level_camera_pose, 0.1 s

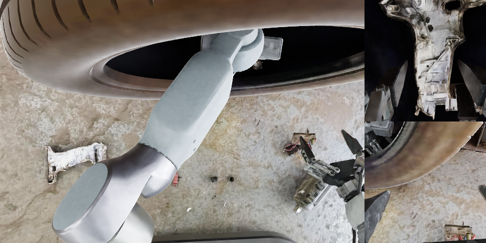R 413 635 5, -12 58 80, 99 2 14, 101. L 256 788 233, 27 93 25, -5 27 -96, 62. Camera 849, 16 99 4, 99 -16 0
R603659251488558580599502514101 L564697308527593525495527404062

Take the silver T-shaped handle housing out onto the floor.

L564697308527593525495527404058
